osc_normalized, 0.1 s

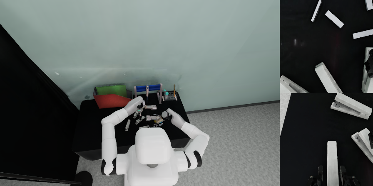R 382 -32 54, -5 70 -71, 100 7 0, 33. L 482 31 79, 0 1 -100, -100 -7 0, 45. Camera -119 52 1247, 62 -3 -79, -7 -100 -2

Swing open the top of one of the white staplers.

[0.003, -0.006, 0.028, 0.000, 0.000, 0.000, 0.03, 0.010, 0.010, 0.005, 0.010, -0.008, -0.004, -0.27]
